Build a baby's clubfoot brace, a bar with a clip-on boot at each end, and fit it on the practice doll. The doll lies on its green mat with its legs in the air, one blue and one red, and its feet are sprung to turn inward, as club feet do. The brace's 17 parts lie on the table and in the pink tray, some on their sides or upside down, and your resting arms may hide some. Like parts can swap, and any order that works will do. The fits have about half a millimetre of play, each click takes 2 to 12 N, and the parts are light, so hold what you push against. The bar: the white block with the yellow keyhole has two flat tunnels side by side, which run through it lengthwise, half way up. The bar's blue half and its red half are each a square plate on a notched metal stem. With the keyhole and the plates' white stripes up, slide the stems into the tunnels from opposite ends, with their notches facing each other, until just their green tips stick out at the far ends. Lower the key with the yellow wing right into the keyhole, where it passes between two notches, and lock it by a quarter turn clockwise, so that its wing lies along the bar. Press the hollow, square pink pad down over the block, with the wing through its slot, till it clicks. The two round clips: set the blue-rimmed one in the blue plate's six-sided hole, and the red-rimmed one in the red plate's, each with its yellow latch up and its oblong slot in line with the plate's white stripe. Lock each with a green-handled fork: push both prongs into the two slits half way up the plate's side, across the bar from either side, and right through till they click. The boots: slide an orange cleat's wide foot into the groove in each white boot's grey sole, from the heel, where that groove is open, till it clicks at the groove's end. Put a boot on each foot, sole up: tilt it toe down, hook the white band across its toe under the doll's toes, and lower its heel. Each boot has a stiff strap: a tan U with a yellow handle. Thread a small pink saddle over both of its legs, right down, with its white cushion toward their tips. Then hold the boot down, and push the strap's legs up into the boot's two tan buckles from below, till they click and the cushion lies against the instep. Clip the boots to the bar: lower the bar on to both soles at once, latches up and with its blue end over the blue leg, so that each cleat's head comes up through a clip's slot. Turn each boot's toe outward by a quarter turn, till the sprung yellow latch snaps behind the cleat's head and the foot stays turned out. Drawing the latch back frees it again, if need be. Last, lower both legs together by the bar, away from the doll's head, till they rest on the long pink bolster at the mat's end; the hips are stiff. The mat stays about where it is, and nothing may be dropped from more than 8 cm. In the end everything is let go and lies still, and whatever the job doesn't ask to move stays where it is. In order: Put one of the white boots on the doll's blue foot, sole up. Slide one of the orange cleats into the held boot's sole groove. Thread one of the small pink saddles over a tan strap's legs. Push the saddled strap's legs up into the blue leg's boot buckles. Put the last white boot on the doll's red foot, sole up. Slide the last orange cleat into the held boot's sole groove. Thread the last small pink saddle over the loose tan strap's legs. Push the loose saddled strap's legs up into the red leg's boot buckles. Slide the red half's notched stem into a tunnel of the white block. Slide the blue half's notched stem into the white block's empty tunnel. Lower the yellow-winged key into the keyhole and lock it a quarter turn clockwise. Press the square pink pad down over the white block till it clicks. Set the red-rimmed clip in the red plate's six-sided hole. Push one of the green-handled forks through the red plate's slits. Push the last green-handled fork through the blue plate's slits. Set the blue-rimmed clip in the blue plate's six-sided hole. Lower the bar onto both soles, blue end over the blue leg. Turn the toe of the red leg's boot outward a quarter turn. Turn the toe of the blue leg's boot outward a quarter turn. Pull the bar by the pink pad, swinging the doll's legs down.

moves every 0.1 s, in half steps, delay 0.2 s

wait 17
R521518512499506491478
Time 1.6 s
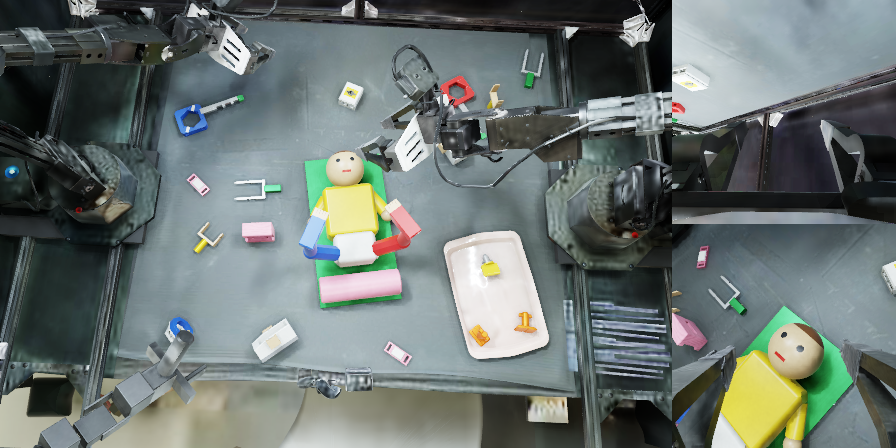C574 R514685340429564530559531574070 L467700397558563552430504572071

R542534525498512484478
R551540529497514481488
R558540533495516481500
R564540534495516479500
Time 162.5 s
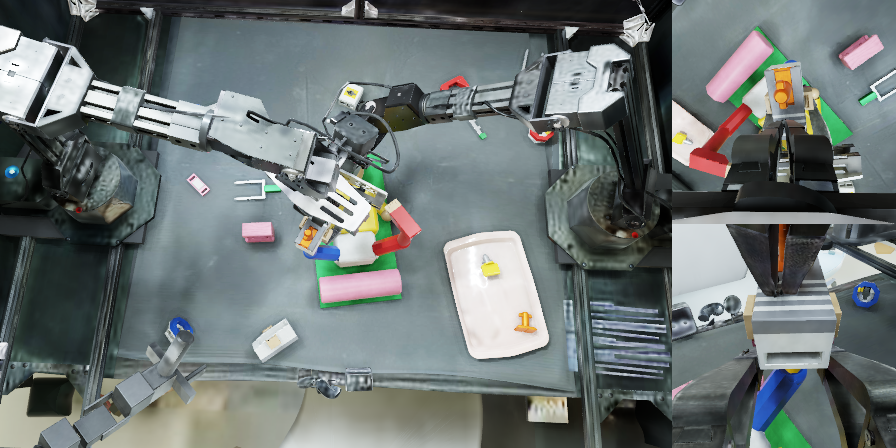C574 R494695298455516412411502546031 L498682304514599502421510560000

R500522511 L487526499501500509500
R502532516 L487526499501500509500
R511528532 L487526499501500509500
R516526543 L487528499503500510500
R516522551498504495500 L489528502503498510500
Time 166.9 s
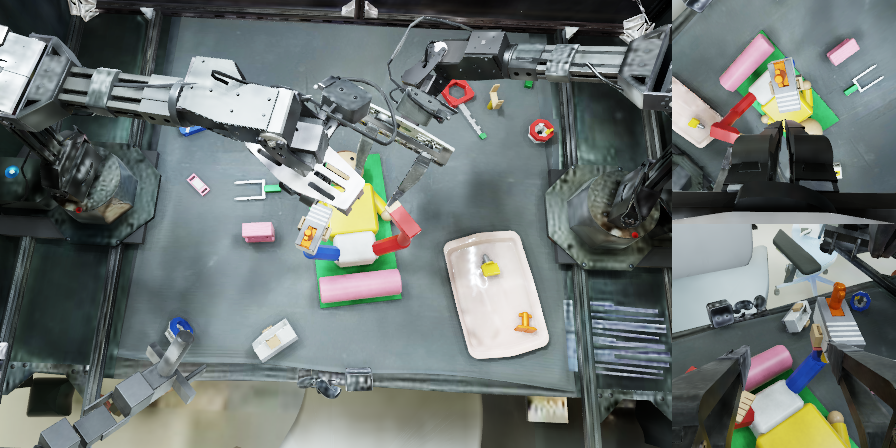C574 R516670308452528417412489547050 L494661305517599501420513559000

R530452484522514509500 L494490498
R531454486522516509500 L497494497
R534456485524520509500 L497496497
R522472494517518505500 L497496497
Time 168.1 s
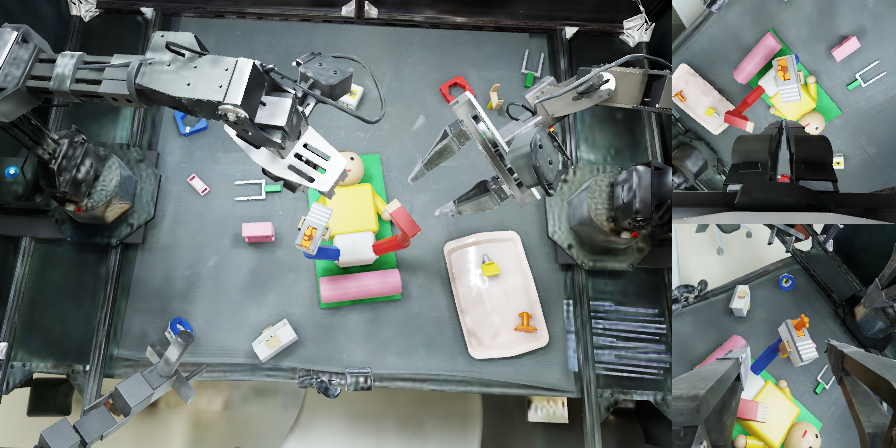C574 R528646299420544458440454566050 L492653305523597500422519559000

R431500501504532523500 L497496497
R425496488502528527500 L497498497
R423516472500520522500 L497498497
R422532457501510520500
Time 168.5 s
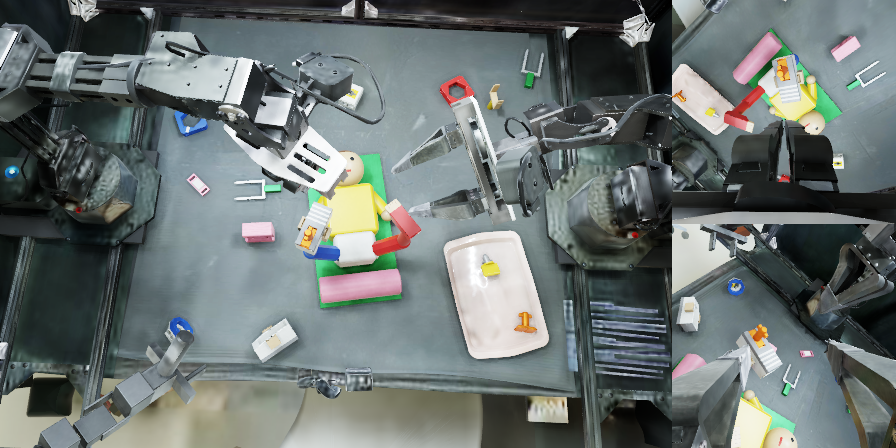C574 R519642299408532476462447576050 L492653305523597500422519559000

R431540462501506513500 L497496497
R436562471503504503500 L497498497
R439576474504502495500 L497498497
R445574481505500493500
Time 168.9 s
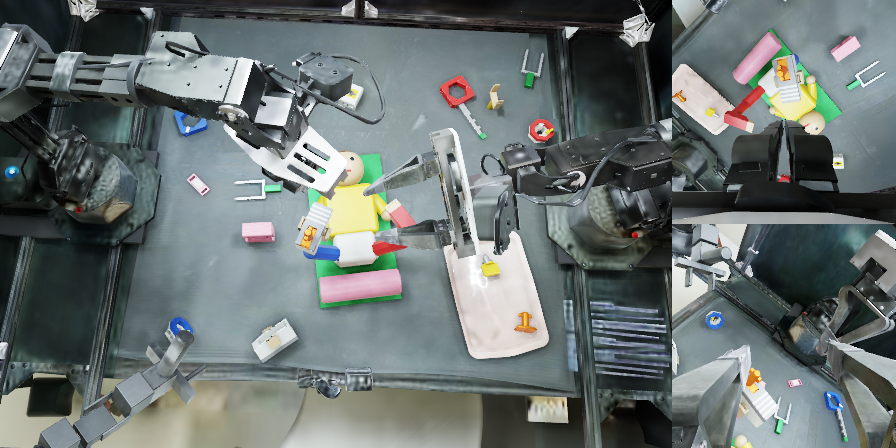C574 R510643291404519481473445579050 L492653305523597500422519559000

R448576480505500493500
R446578479505500493500 L499498497
R450572480505500493500 L499498497
R452576479503500493500
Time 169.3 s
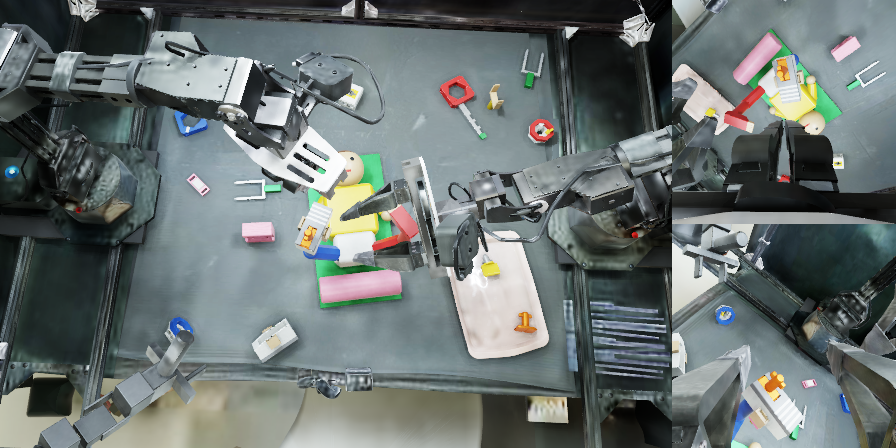C574 R504654287405523480470445578050 L492653305523597500422519559000

R453580477504500491500
R459574480503500493500
R461578478503500493500
R459584478503500493500
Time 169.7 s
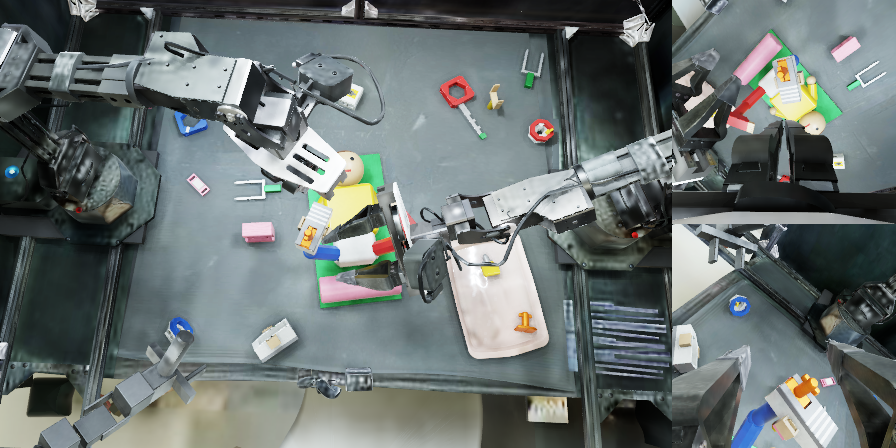C574 R498665282406528479467446577050 L492653305523597499422519560000

R463576479503498493500
R467578481504498495500
R468584479504498495500
R471580480504498495500
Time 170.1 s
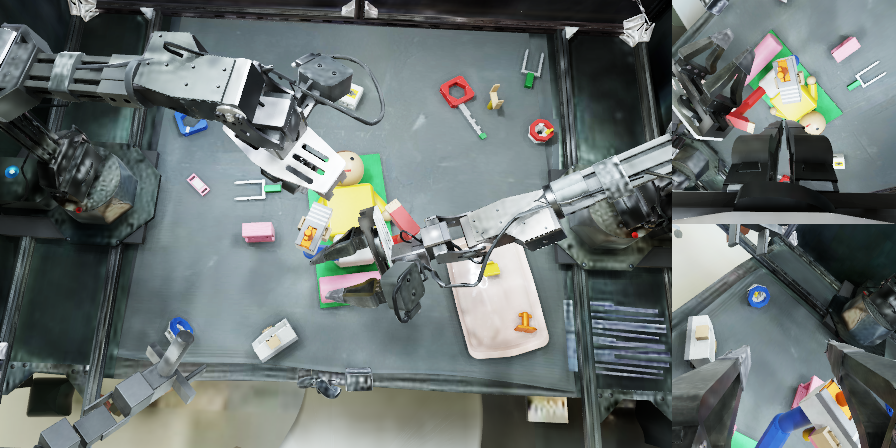C574 R495676277408532478463447576050 L492653305523597499422519560000

R475580477503498493500
R476586478503498493500
R478580481502498494500
R482582480502496494500
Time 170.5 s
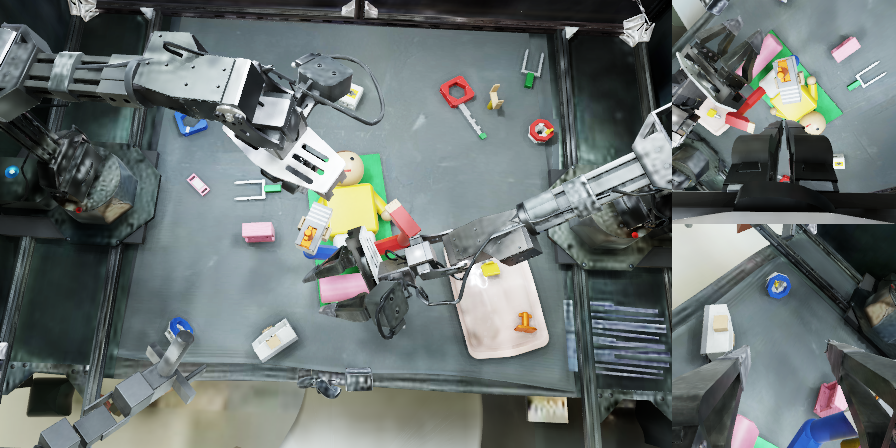C574 R492688273410536476459448575050 L492653305523597499422519560000

R484582481504496495500
R486578482504496495500
R487556489
R488548491
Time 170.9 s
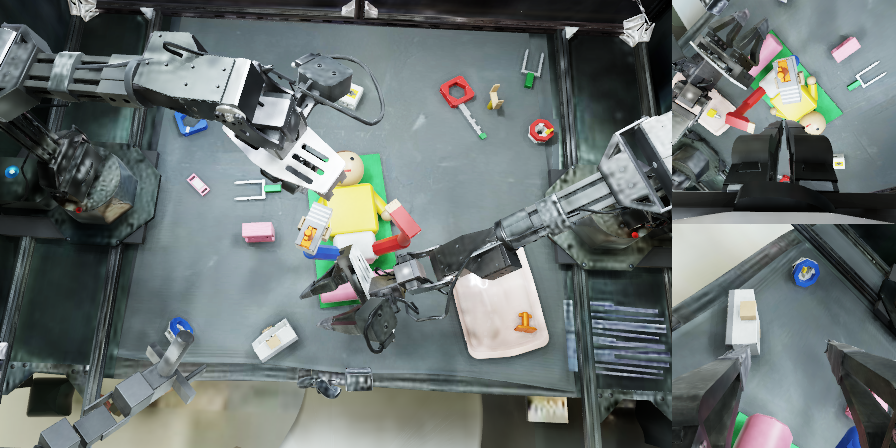C574 R491700269412540474455449573050 L492653305523597499422519560000

R489548496501500498500
R490546494
R491544495
R491538496501500498500
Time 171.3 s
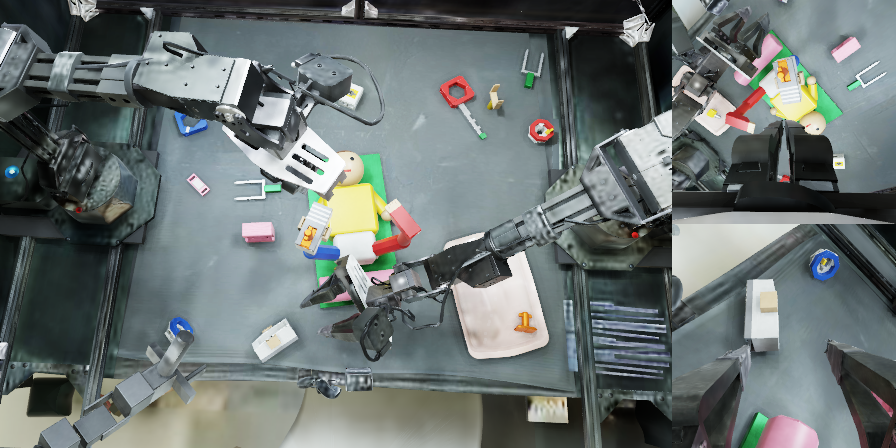C574 R491706266413542473453449572050 L492653305523597499422519560000

R490536498
R489534500
R490534498501500498500
R490532498
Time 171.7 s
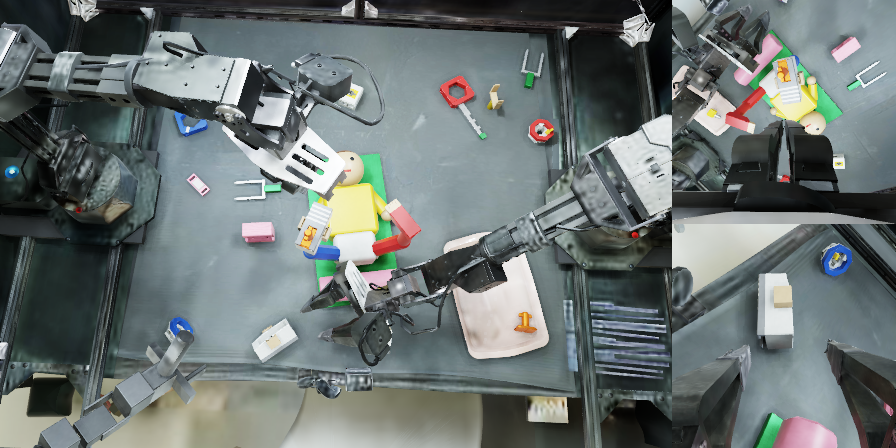C574 R491710265414543473452450572050 L492653305523597499422519560000

R492528499
R491522501
R490518505
R489518506
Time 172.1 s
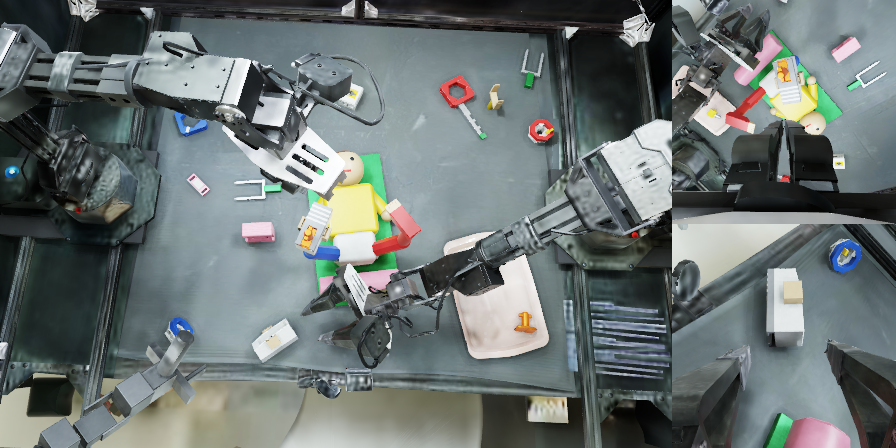C574 R491712264414544472451450572050 L492653305523597499422519560000

R491520507
R491520507
R492518505
R491520507
R489518506
R491520507
R491518507
R489518506
R491520507
R491520507
R491518507
R473530504
R459538501
R461532502
R466528506
R468528511
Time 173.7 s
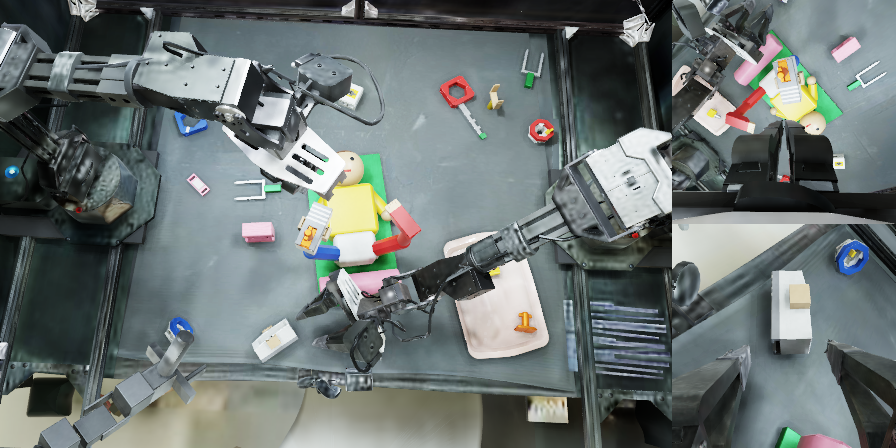C574 R488715262415543471451450572050 L492653305523597499422519560000

R469526514
R473524513499502502500
R477520510
R476518512
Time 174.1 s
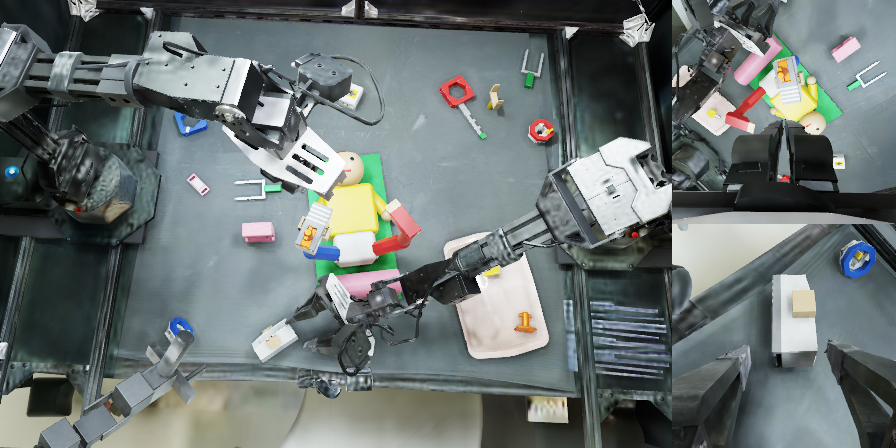C574 R484718261415543471451450571050 L492653305523597499422519560000

R474516511
R474516511
R480516512
R486514514
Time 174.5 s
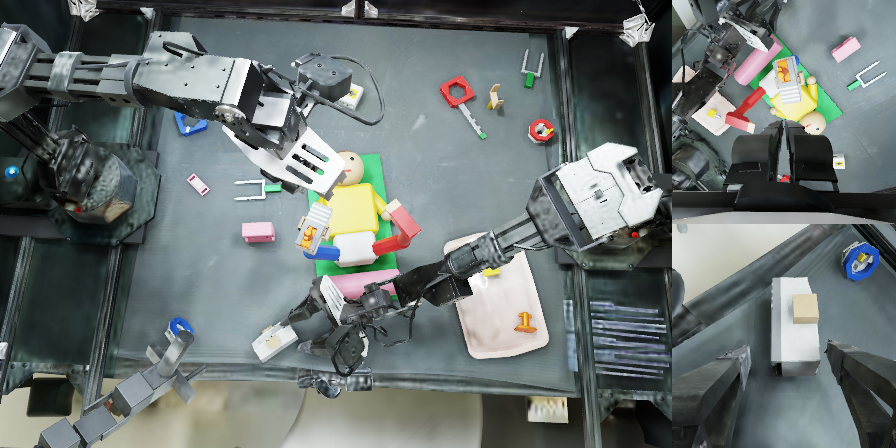C574 R482720260414542471451450571050 L492653305523597499422519560000

R488512515
R490510513
R490510515
R490510515
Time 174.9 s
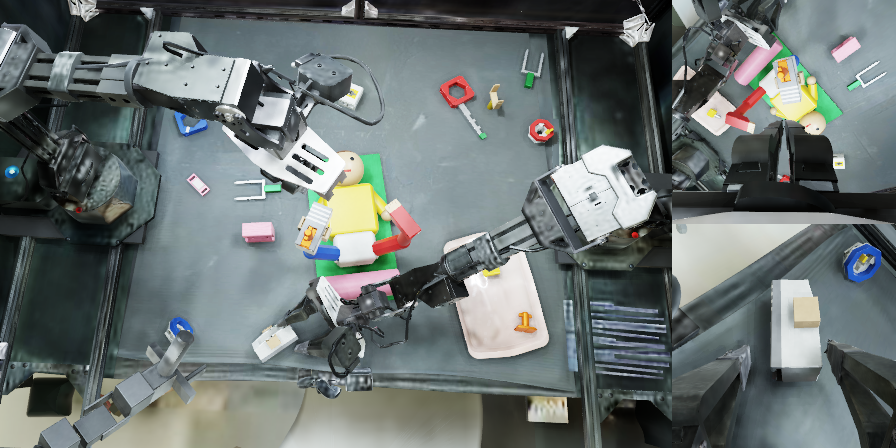C574 R481720260414542471451450571050 L492653305523597499422519560000

R490508515
R490510515
R490510513
R490510515
R490510515
R490510515
R493508512
R496502509
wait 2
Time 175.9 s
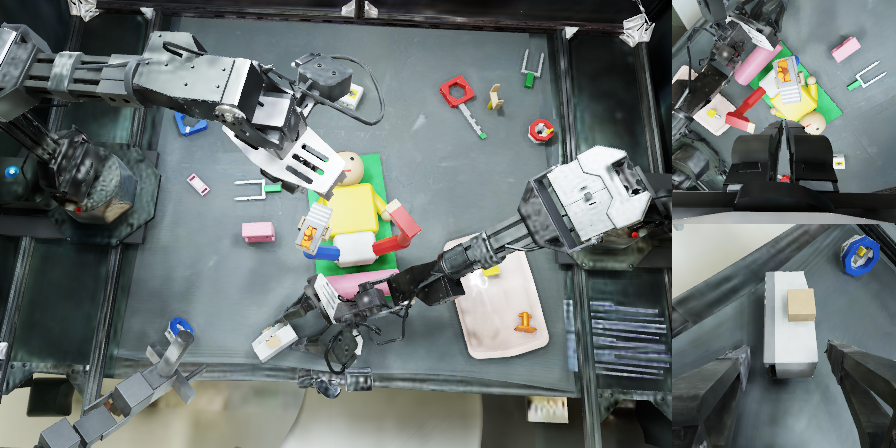C574 R480721262414543472452450572050 L492653305523597499422519560000

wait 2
R503490497
R507478494
R507474492
R509470488
R509478488
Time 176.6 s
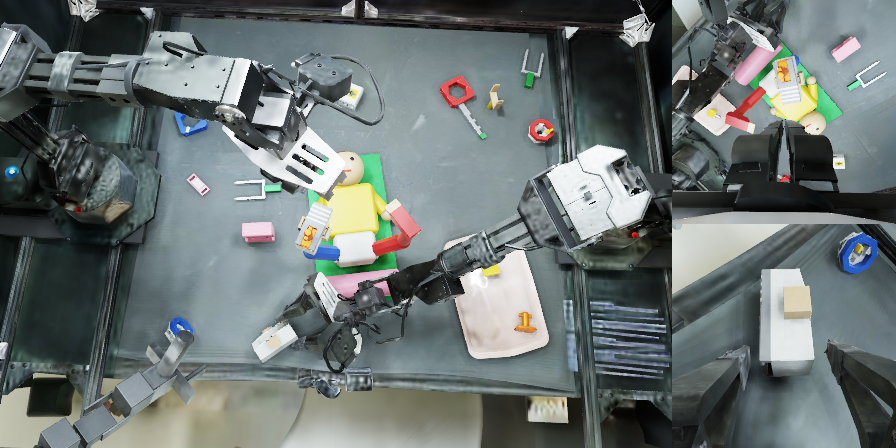C574 R479721262414543472452450572050 L492653305523597499422519560000

R509486488
R509490488
R509490488
R508490490
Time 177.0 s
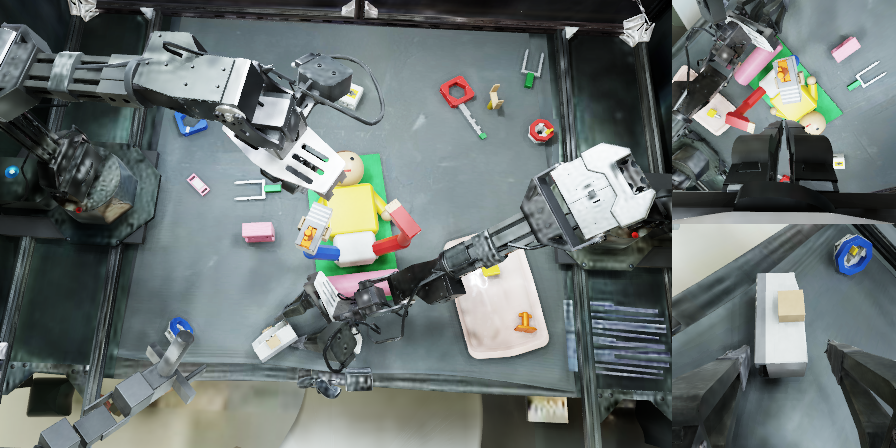C574 R479720262414543473453450573050 L492653305523597499422519560000

R509492488
R511492489
R508490490
R505488493
R505488493
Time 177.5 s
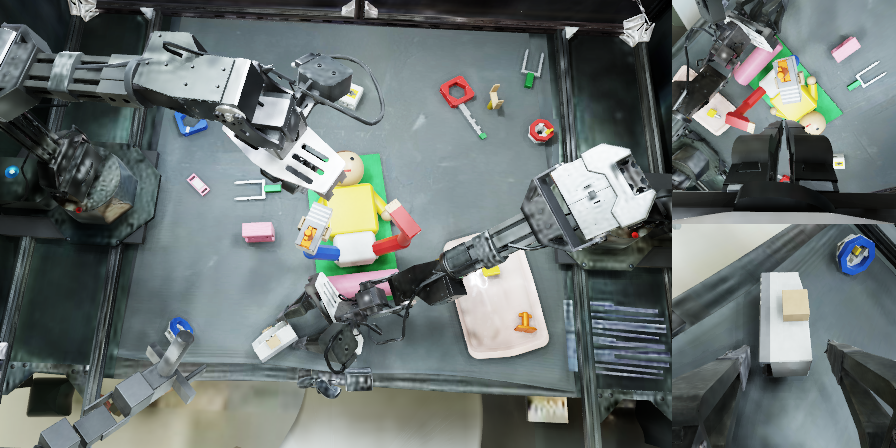C574 R480720262414543473452451573050 L492653305523597499422519560000

R505490493
R505488493
R503486493
R505488491
R502490494
R502490494
R502492494
R503490493
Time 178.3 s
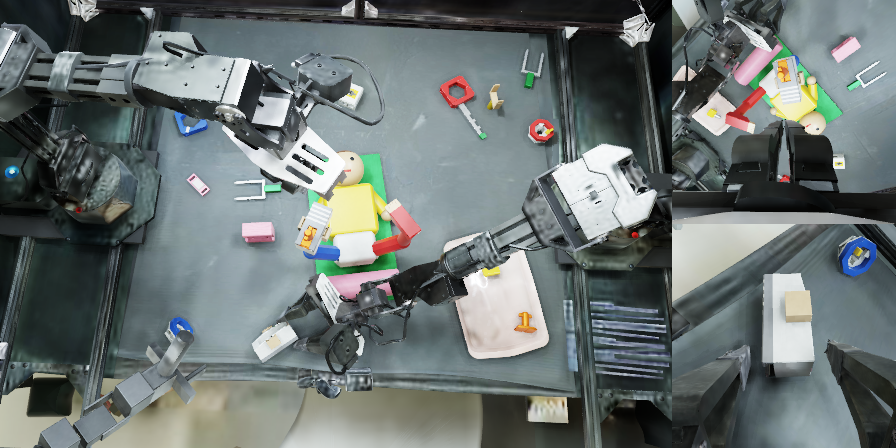C574 R480720261414543472452450572050 L492653305523597499422519560000

R500488494
R502490494
R501492496
R501492498
R501494498
R501492498
R501492498
R501492498
R501494498
hold
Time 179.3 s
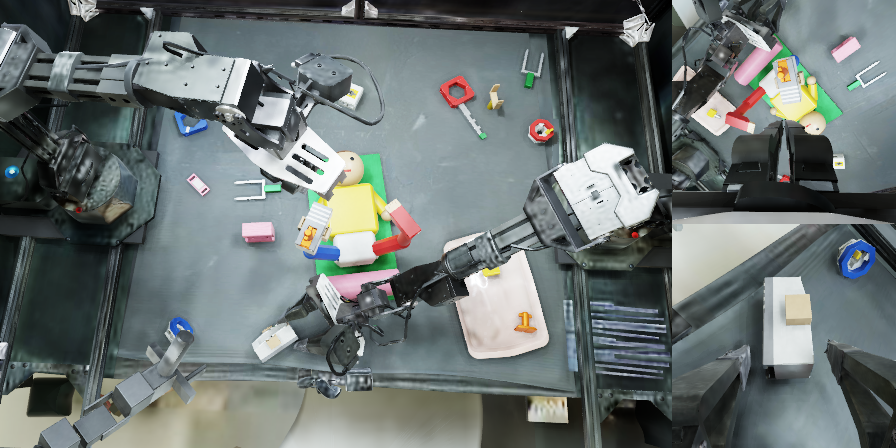C574 R480719261414543472452450572050 L492653305523597499422519560000

hold
hold
R500500500498500499460
R500500500498500499460
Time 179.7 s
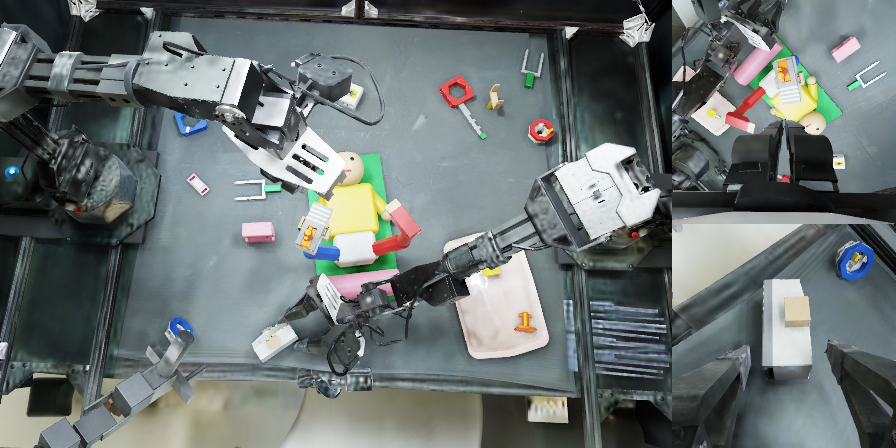C574 R480719261414543472452450572050 L492653305523597499422519560000

R501500498500500500463
R499500502500500500469
R499500502500500500469
R500500500500500500469
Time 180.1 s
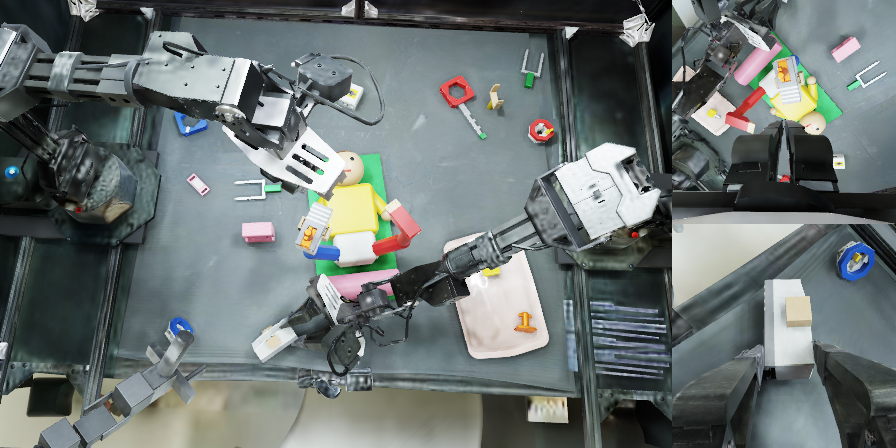C574 R481719261414543472452450572031 L492653305523597499422519560000

hold
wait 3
R498470499
R498440499
R497448501
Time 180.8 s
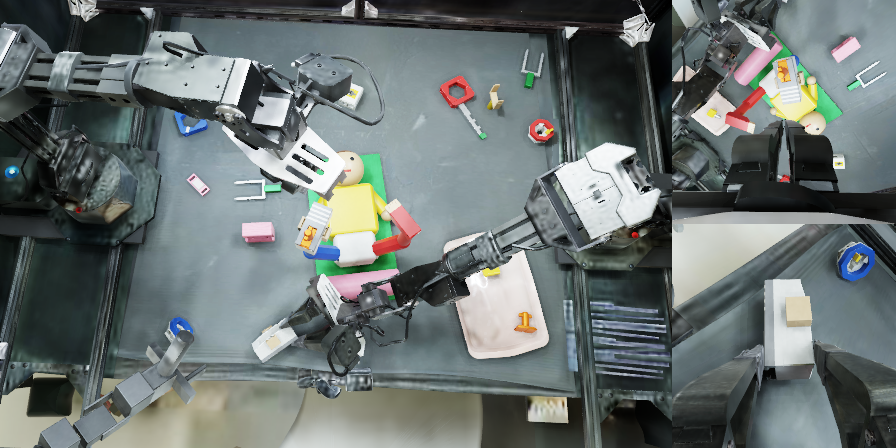C574 R481719261414543472452450572031 L492653305523597499422519560000

R498474499
R500496500
hold
hold
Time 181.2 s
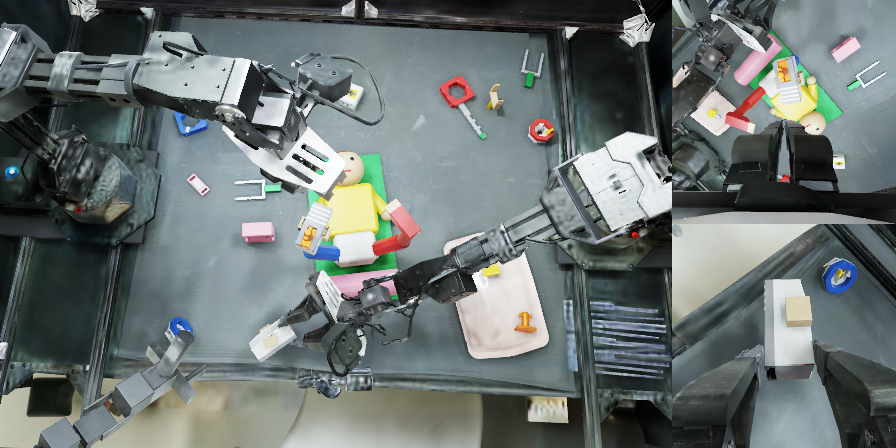C574 R481712261414543472452450572031 L492653305523597499422519560000

hold
R514480518 L502502505491498496540
R527460536 L503504510481496495540
R535450552 L504508517476494495540
R522468547 L503508519484496498523
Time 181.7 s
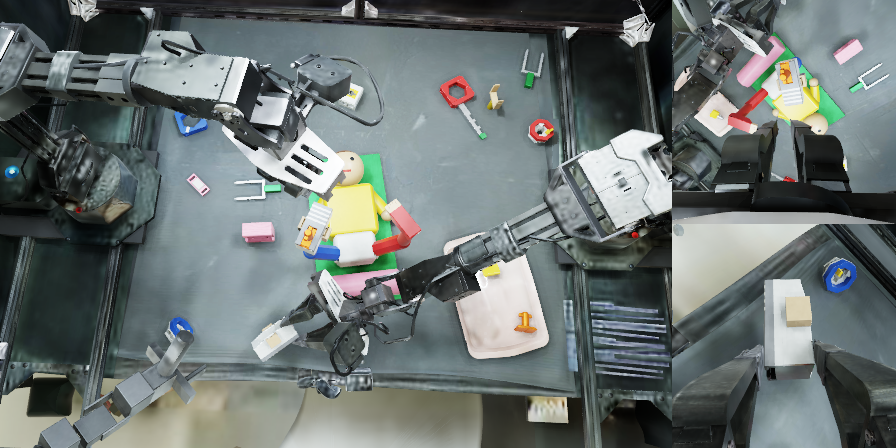C574 R482710261414543471451450572031 L492653304525597496422522559020

R528474550 L505508515482496497510
R539476554 L506508511479496494500
R547466557 L509510516475492492500
R538458558490508498490 L512512524471488493500
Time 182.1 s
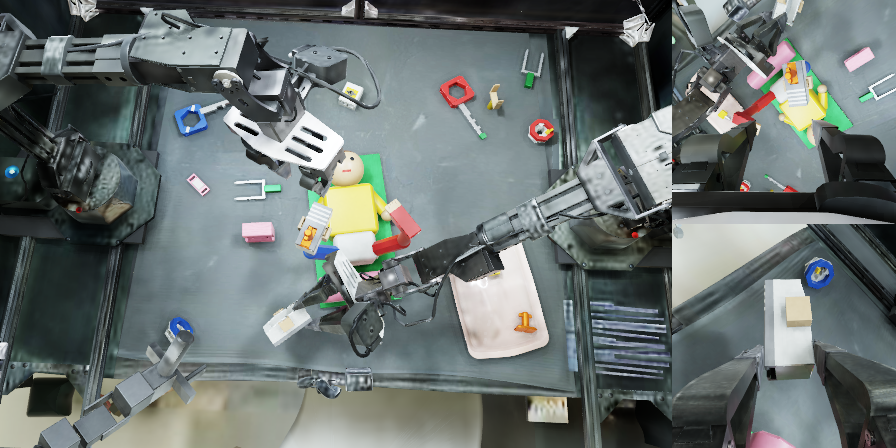C574 R488702268414542471451450571031 L493653306528595485421531553053

R529450552482512497490 L518518526467484491500
R504446534471516497490 L524522533465480491500
R485448518467518498490 L527522534463478490500
R473448509464518499490 L527522541465476491500
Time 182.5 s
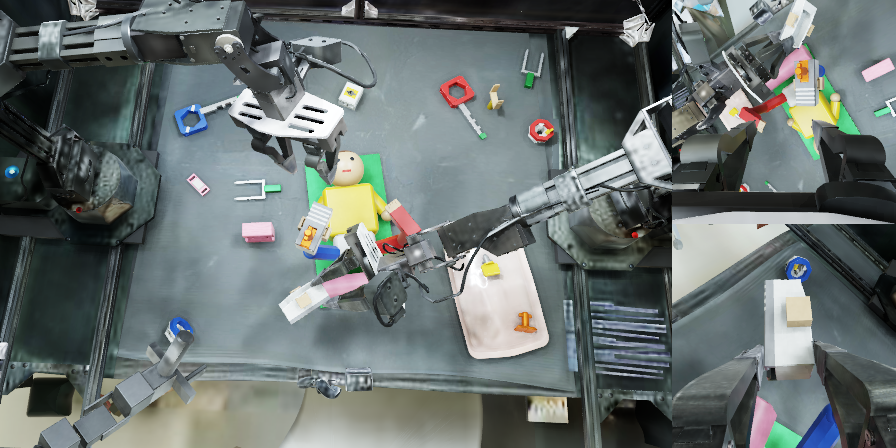C574 R495692276413539471454456578031 L495655310535589471420544540053

R464438505461518502490 L526520542466476489500
R462432504461518502490 L524522548468474490500
R463428507461518502490 L525520553469470490500
R466428506460516504490 L524518559472468489500
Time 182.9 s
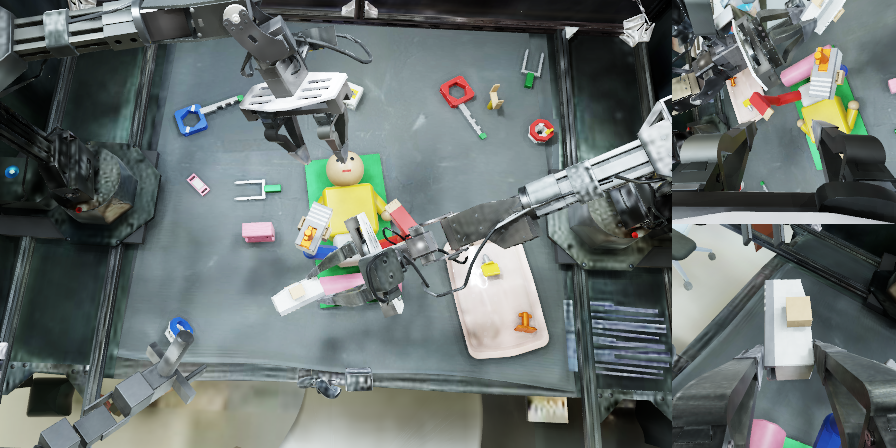C574 R492682276411534471462477589031 L500659317545580460419555518053

R466426506460516504490 L522516560472468489500
R467424508458516503490 L519518566474466490500
R469422509458514503490 L517516571477464489500
R470422512458514503490 L514516574477464489500
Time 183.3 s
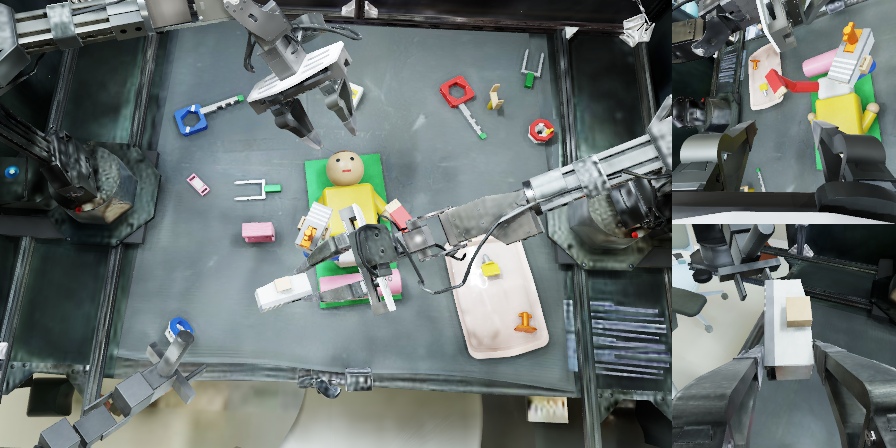C574 R488670275408526471470500595031 L503661327558570457421561493053

R472422511460512504490 L511520577478464491500
R476420518460514504490 L507524580478462491500
R479420526459514501490 L505530581480462492500
R485430550465518501490 L500532577481464495500
